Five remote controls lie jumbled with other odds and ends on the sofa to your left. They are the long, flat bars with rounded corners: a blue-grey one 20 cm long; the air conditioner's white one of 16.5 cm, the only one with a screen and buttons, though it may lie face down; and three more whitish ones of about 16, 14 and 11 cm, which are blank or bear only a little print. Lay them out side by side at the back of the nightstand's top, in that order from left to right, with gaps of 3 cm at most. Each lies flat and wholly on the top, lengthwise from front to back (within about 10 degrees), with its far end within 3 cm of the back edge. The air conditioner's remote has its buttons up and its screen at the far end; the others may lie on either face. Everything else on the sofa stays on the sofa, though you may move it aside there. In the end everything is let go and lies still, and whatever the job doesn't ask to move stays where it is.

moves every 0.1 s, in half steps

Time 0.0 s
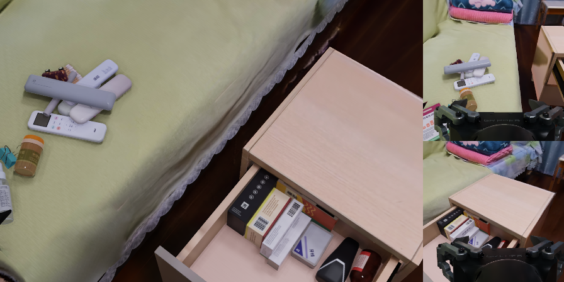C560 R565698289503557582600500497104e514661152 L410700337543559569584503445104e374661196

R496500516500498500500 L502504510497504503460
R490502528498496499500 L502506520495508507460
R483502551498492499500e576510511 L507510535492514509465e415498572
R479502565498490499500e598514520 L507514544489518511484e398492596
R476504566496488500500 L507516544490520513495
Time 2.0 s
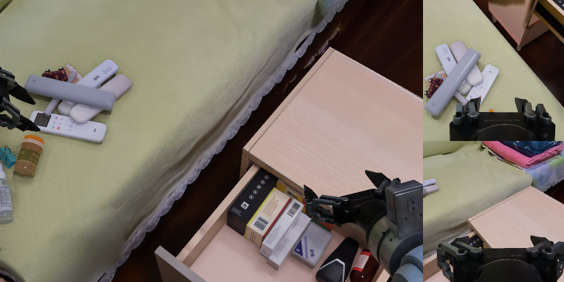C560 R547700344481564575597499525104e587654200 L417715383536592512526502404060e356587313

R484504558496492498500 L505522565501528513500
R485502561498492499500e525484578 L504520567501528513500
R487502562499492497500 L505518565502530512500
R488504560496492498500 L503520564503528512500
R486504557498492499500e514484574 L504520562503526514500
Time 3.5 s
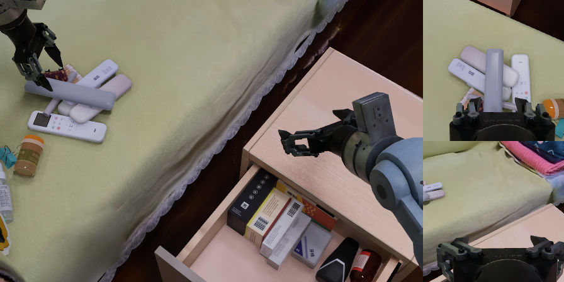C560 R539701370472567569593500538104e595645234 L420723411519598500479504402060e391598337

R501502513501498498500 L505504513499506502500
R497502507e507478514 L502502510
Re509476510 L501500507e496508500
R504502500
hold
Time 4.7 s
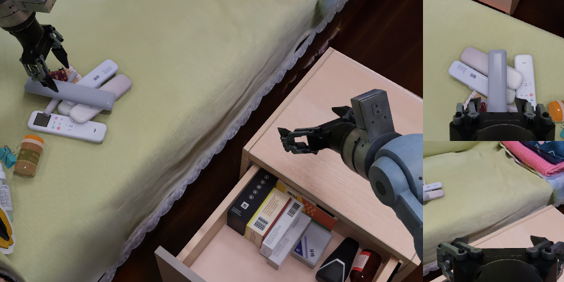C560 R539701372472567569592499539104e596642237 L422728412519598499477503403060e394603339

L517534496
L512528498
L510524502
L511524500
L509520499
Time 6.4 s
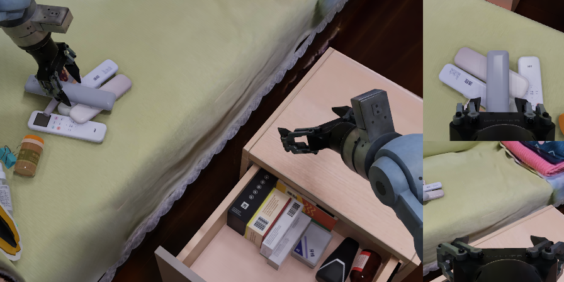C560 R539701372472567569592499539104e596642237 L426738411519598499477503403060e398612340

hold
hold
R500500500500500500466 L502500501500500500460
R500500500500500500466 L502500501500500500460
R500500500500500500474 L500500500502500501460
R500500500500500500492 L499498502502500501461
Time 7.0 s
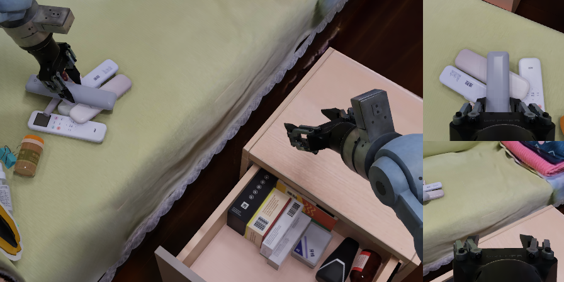C560 R539701372472567569592499539071e596642237 L427739412519598500476504403041e398611340

L496500498500500500461
L494500499499500502461
L494498499
R487500505502496501500 L497486503
R475502509503494499500 L497474503
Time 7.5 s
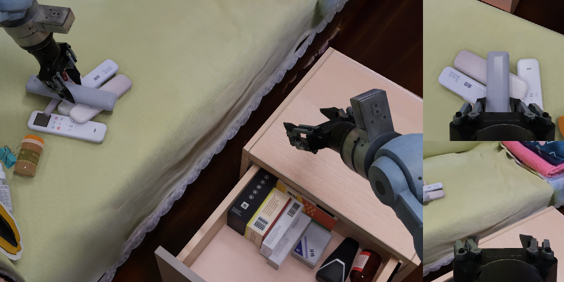C560 R538702372471566569592499540070e596642237 L427737411519598499476504403041e398610340

R450506516507490499500 L506452502504502502490
R433508519510484498500e493500536 L512438498506506502490
R450508511505488498500e498488530 L512454498504506502490
R460506513506490496500 L519462497506508502490
R448504519510488498500 L525460493508512506490
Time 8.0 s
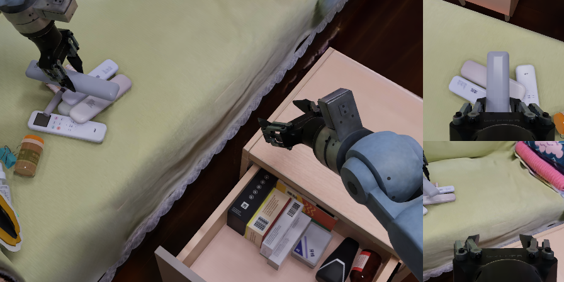C560 R525703377465562570587494548070e594642244 L431726411517599502470508405041e396599339

R436510516509486499500 L544454493511514505490
R444508515508488497500 L549458493511516505490
R448508515508488497500e488502534 L551468487509516504490
R445506516507488499500e487502536 L552472490509514504490
R451510518508488497500 L552478490508514506490
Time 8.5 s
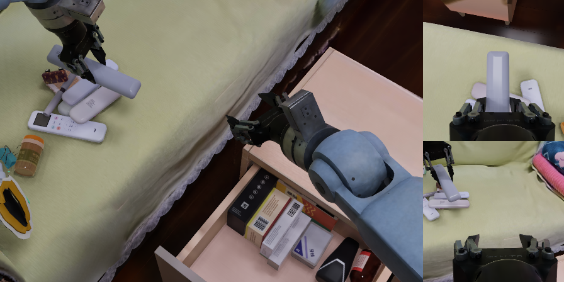C560 R511704381459557571581488557070e590645252 L444718409515598509457515411041e400589338

R446508518508486497500 L554480490508514506490
R449510517508488497500 L556484491511514505490e516484498
R450508520508488497500 L556486491511514505490e516488498
R449512517507488499500 L562488487510514502490
R450510520507488499500 L563488490510516502490
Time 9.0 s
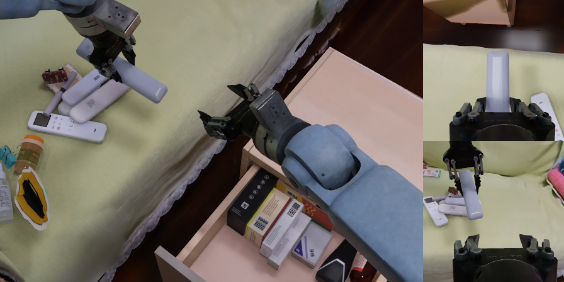C560 R498706386452553570574482565070e585648260 L459715407513598517446521419041e406585337

R453512519508488497500 L559490490509514504490
R452512521508488497500 L558492492509514504490
R456516522506490496500 L557494494509514504490
R457516525508490497500 L553494494509512504490
R464520528505492498500e467524527 L539496495507508503490
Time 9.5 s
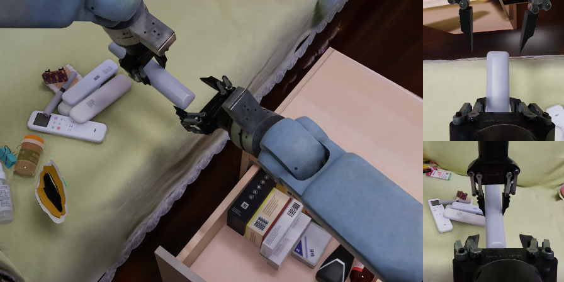C560 R487709392447549569567475570070e579651268 L473714404512597522436525428041e414584338

R475524528503494499500e468524523 L522496499506506502490
R484518523 L510496502e492508503
R490514519 L503496503e486510503
R487512514
R486512512
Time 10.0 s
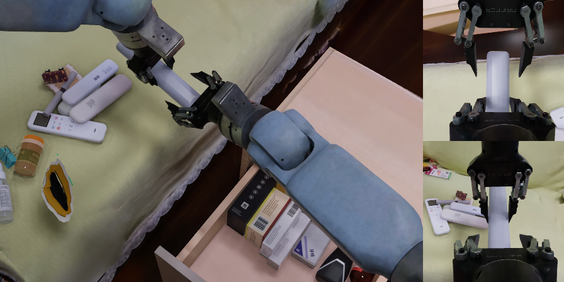C560 R483713397446549568566474571070e573654272 L475713404512596524434526429041e414585338

R490512509 L497498503
R491510507 L497498503
R491508505
R491508505
R491508507
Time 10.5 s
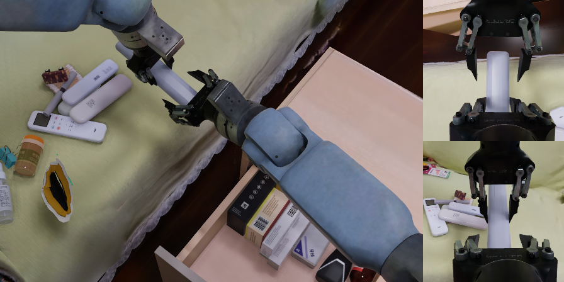C560 R481715399446549568566474571070e571655274 L475713404512596524434526429041e414585338

R491508505 Le488508502
R493504501 Le488508502
R496502500 L501502498
R496502498 L501504498
R494502498
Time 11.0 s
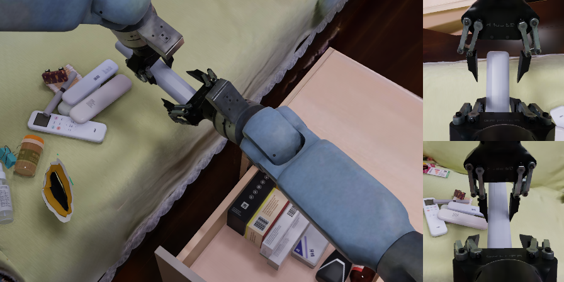C560 R481715400446549568566474571070e570655275 L475713404512596524434526429041e412585338

R494500498
R494500498
R494500498
R494500498
R494500498
R496502498
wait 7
R500500500500500500460
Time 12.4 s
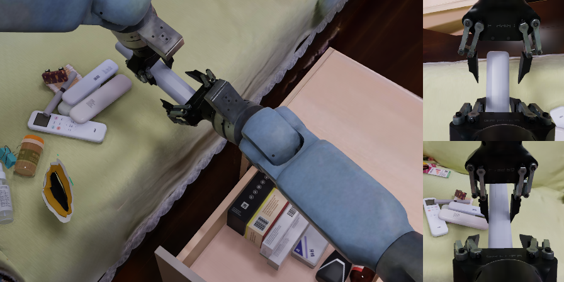C560 R480716400446549568566474571065e570655275 L475713404512596524434526429041e412586338

R500500500500500500460
R500500500500500500460
R500500500500500500460
R498500499500500500461
R498500499500500500461
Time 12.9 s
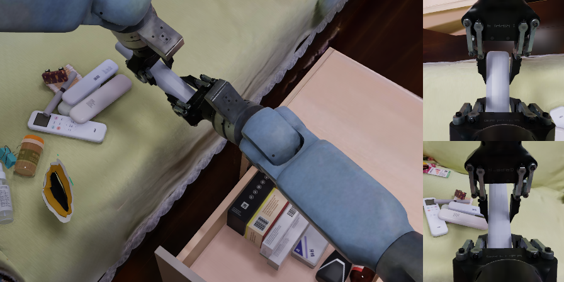C560 R480716400446549568566474571040e570655275 L475714404512596524434526429041e412586338

R498500499500500500461
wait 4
L500498500500500500526
L500498500500500500526
L500500500500500500523
R504496502 L501500498500500500508
R503496503
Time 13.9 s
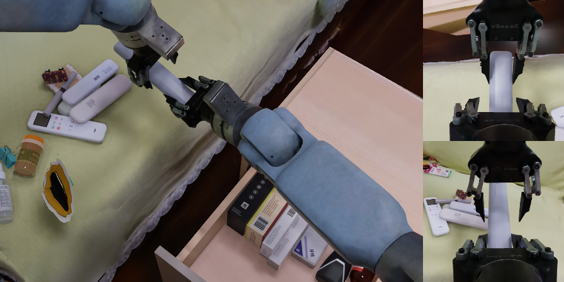C560 R480716399445549568566474571040e570655275 L475713405512596524434526429065e412585338

R503496503
R505496504
R505496504
R505496504 L498488495
R505498504 L495474491
R518500494 L491456492499492497500
R530504487 L488446488496484494500
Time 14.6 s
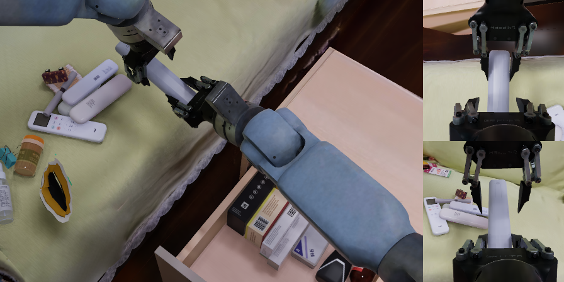C560 R482716399446549568566474571040e571655274 L474707403512596524437526427065e409582337

R550506484497512501490 L473468497495474491500
R559506484494524504490 L459494509494466489500
R557500488492530508490 L450514511492464488500
R554496490492534508490 L453520513492464488500
R555492498492536508490e500530463 L455522513492462488500
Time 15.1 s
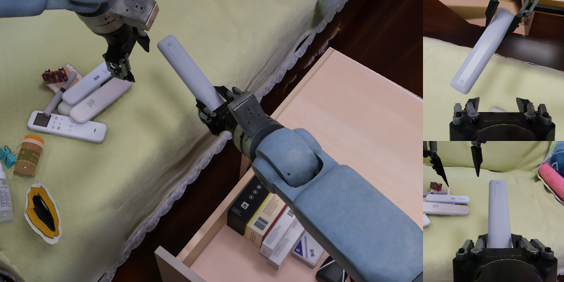C560 R498717396462552577582481554040e575658265 L464707405515596522465526410065e399583336

R553492499491536507490e496530468 L456522516492462488500e456534501
R556490502491538507490 L454524515493462491500
R555488504492536508490 L456524516493462491500
R554488506492536508490 L459524515491464490500
R554488506492536508490 L455526518493462491500
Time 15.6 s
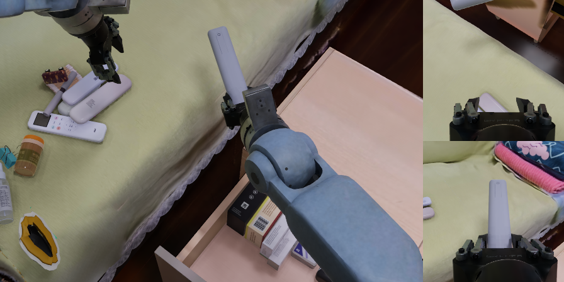C560 R513716397487557581597489524040e573665260 L453712409516596521500522402065e390591336

R553486508492536508490e489508506 L454526517493462491500
R557488509492536508490e489500515 L455526513491462490500
R558488512493536506490 L455526518493460491500e494512499
R558492512493538506490 L455526518492462492500e499508502
R559502510491538507490 L449528517492464494500
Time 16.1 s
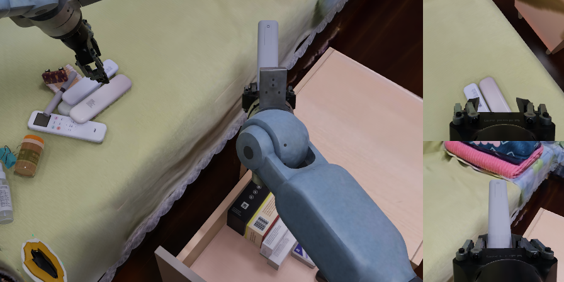C560 R528714399510563577599496491040e568668264 L443718412518596520535513407065e387595335

R560508508491538507490e483492530 L448528519492462492500
R564512508491538507490e488486534 L452528516491462492500
R563512510491536505490 L455526518491462492500e507510505
R557522509491538505490 L456526521492462494500e515504506
R556530506491538505490 L450526520493466497500
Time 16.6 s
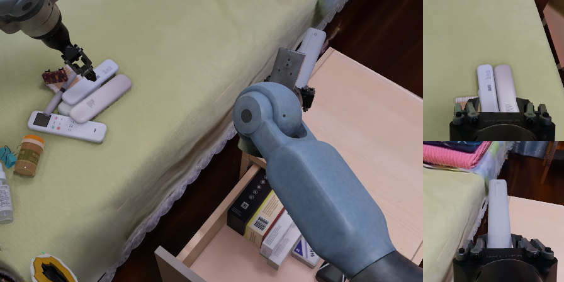C560 R542718400530570565591499458040e561668271 L433724416518597518565502424065e386600336

R547538503491536507490e467494536 L462520512494476498500
R543538501491534505490e472490534 L475514507496484498500
R532526503495524502490 L490506504499492497500e521486507
R520526500497514503490 L492504503e527478507
R519526497497508501490 L488500503
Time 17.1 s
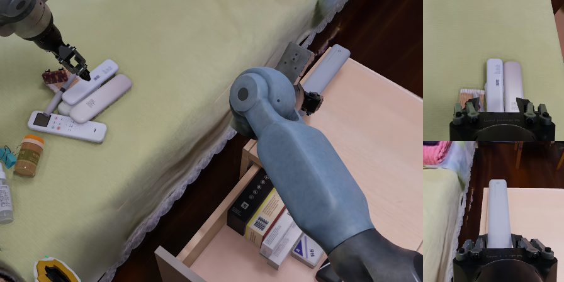C560 R549726400540574554580500440040e554667277 L430726417518597518572499431065e389599337

R514522497 L492500503
R509518499500504500490
R509516499e504492506 Le524484506
R507514499e508488506 Le530480506
R511510500 L490500502
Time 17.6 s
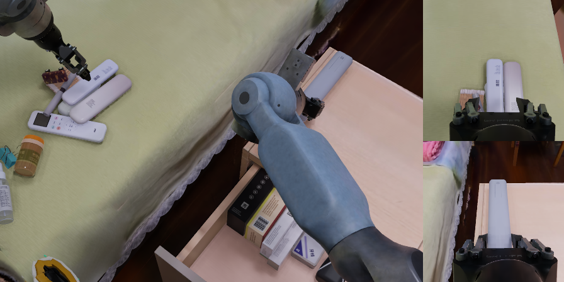C560 R550730400541575553579500439040e555667277 L430726418518597518572499431065e392597338

R509510499 L491500501
R507512499
R507510499 Le523488503
R505506498 Le522490505
R503502499 L493502501
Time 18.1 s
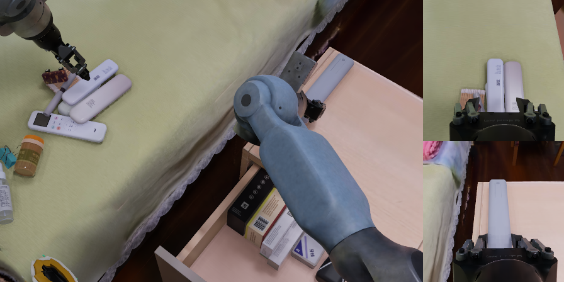C560 R551731400541575553579500438040e555667277 L430726418518597518572499431065e395595338

L495502502
L496502500
L496502500
L496502500
L496502500
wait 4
R502500501500500500514 L501502503500500500491
R502500501500500500513 L503504503499500502491
R500500500500500500511 L509510508499498502493
L515514511
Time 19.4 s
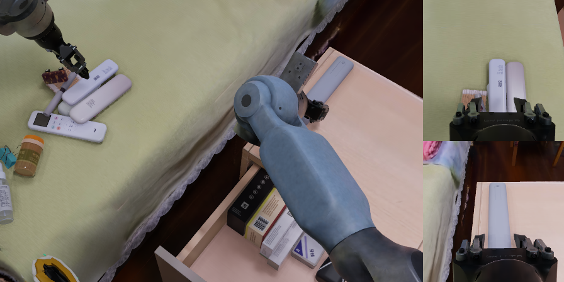C560 R552731400541575552579500438051e555666277 L430728419517597518573500431057e397597339

L514516513e543514512
L516516513497500501500e547514511
R498492499e510488507 L506518516
R497484497e513486505 L504520515
R493464497 L508520512499498502500
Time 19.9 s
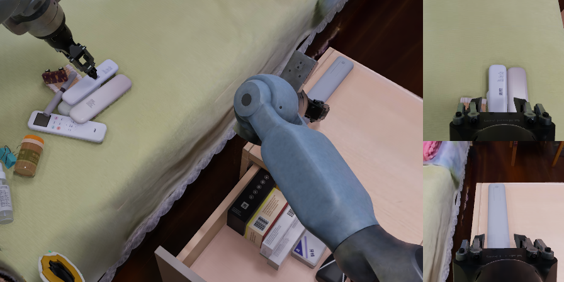C560 R552730399542575552578500438051e557665278 L432732422516597517573500431057e405602341

R485454494 L511520509
R474446495499494502500 L513520510497498501500e535524504
R471444496499488502500 L511522509e537526505
R468446497502484501500 L504522510
R467450495502482501500 L501524507
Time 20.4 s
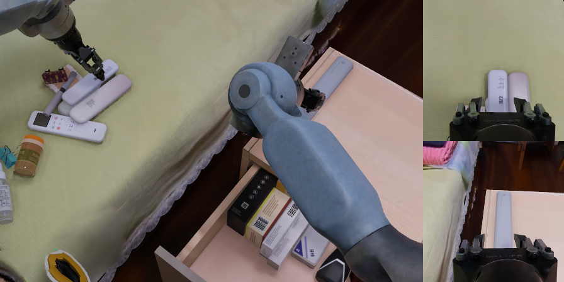C560 R546718398537575555583499445051e560663277 L435737425516597516573499432057e411608342

R461456494502482501500 L505524504
R464460498502484501500 L506520502
R472470499500488500500e520476504 L506514502
R479476498500490500500e521472507 L506508502
R483480499500492500500 L506504501e515502500
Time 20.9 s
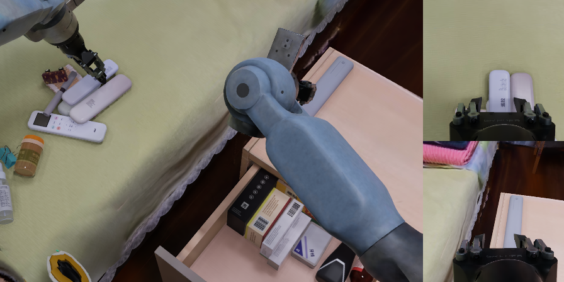C560 R539710397530575559589500454051e565659277 L436741425516597516574499432057e413613342

R481484498500492500500 L504502500e515498500
R483488499500494500500 L499502502
R487490499500494500500e515476506
R491492501e517472507 L504502500
R493488501503496499500 L503502499
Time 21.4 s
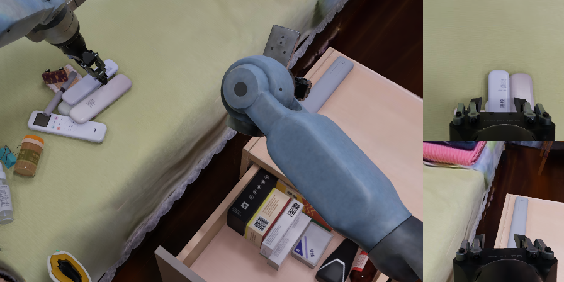C560 R536708397528575560591500458051e567655278 L436741425515598516574499432057e415613342

R487490499
R489492500500496500500
R494494499e508482506
R496496500e508484506
hold
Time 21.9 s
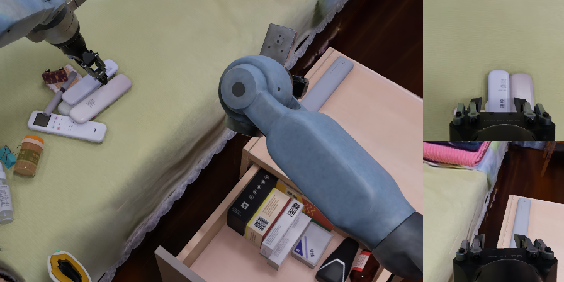C560 R534706396527575561592500460051e568653278 L436742425515598516574499432057e415614342

hold
hold
R498500499499498502514 L503500499500500500460
R498500499499498502514 L502500501500500500460
R500498500500500500511 L500500500500500500460
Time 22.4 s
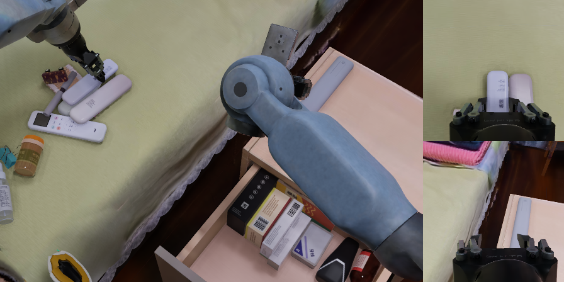C560 R534707396526575561592500461063e569653278 L436742425516597516574499432037e415613342

L500500500500500500465
L500500500500500500465
L500500500500500500465
hold
R488500497503496499500 L500488500
R478500495506492501500 L500474500
R454504485511484500500 L502452501508496497490
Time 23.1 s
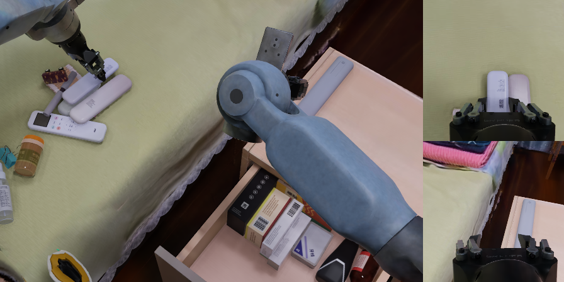C560 R531706396524572565593501464065e569653277 L436739426516597517574500432037e414610342

R438504478516478498500 L504440500515492496490
R452506480509484499500 L510460491509494495490
R456508481509486499500 L521462487515492491490
R448500484515482500500 L521452492528486486490
R435512474513478499500 L529446478529480484490
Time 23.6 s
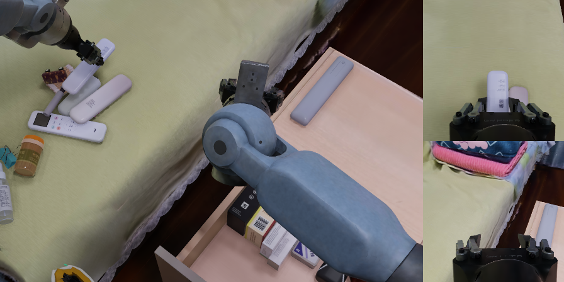C560 R518706392513563577598504480065e572656272 L438727427519590538581507442037e405593339

R440508477513478499500 L539450471525478487490
R443506480513480499500 L546456468521476487490
R446506479513482499500 L547456470522474485490
R443508480511480500500 L548462468519472486490
R447508482511480500500e500520478 L551466467515470489490
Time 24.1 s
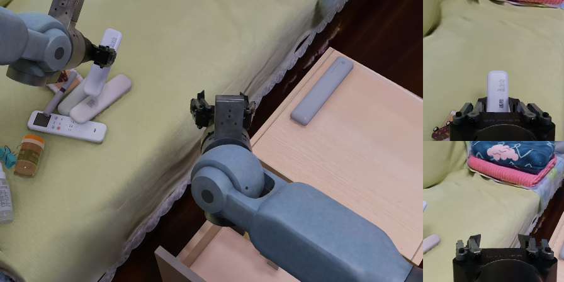C560 R503706389499552585600505499065e574658267 L446716421515578561594508467037e399585336

R451506483513482499500e496522479 L556470470511468489490
R447510482513484499500 L559472469507466490490e506516507
R446510484512482498500 L558476470506464492490e502530510
R444510485511480500500 L562480468505464489490
R447508491513482499500 L564484467499464491490
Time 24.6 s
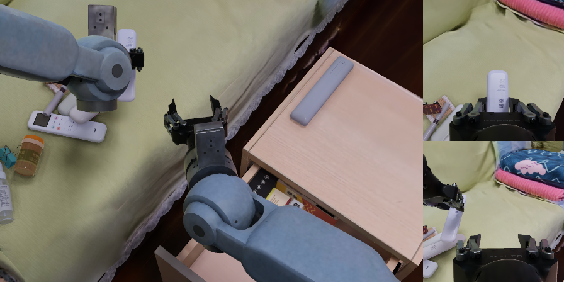C560 R489706386484541590599503516065e573661265 L458710414497574568600503501037e404589338

R451512492512484498500 L561486469493464495490e533538514
R449516498512482498500 L559484479492466494490e527550514
R451516507512482498500e482518501 L559488479492466492490
R470522524507488499500e478520506 L545488487495476496490
R486522533504494500500 L531492494497486497490e508536506
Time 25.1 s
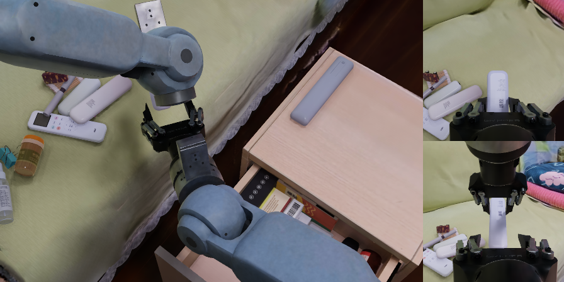C560 R477708388472532590595501530065e569664266 L470707408482578560596501527037e414596341

R499514532 L508494501499490497490e484542506
R500512526 L506502496
R497510523 L505500498
R498508521 L502496501e482528501
R499508517 L501496503e475538502
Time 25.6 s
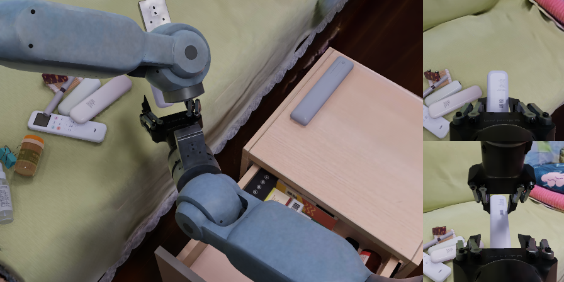C560 R476711394471531591595500530065e565665269 L470707408480578560595501530037e411603341

R500506515 L503502497
R500506511 L505500498
R500504511
R500504511 Le487522499
R500504511 Le485526500
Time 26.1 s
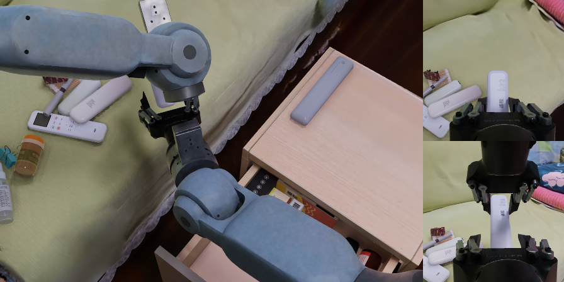C560 R475711396471531591595500530065e564665271 L471707408481578560595500530037e408607341

R501504507 L501504498
R500502504
hold
hold
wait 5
R500500500500500500460
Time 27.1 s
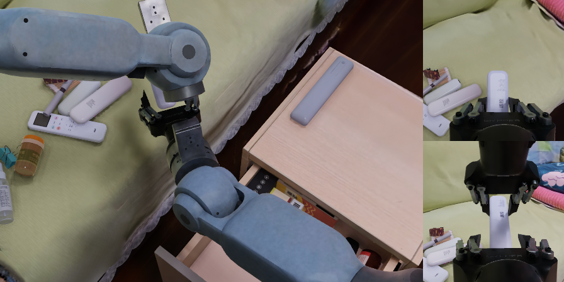C560 R475712397472531591595500530061e563666271 L471707408481578559595500531037e407609341

R500500500500500500460
R500500500500500500460
R500500500500500500464
R500500500500500500464
R498500499500500500464
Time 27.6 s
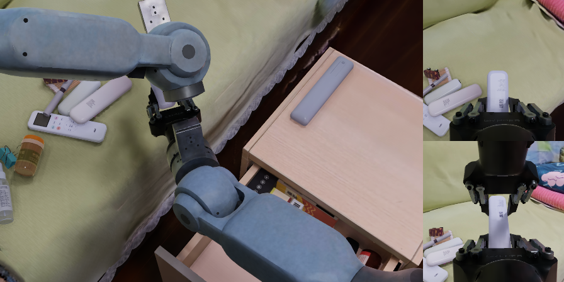C560 R475712397472531591595500530037e563666271 L471707408481578559595500531037e407609341

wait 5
L500500500500500500527
L500500500500500500527
L498500499500500500523
L498500499500500500508
hold
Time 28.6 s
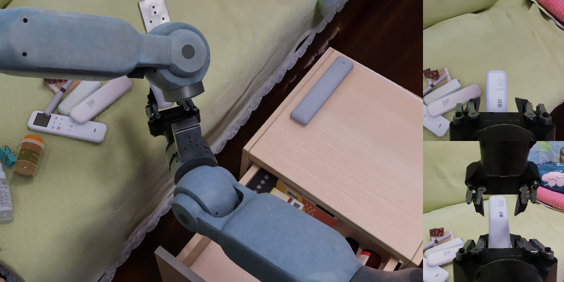C560 R475712397472531591595500530037e563666271 L471707408481578559595500530062e407609341

hold
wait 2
L501492494
L503486488
R510506487 L509472480500502500500
R519512476 L511460470
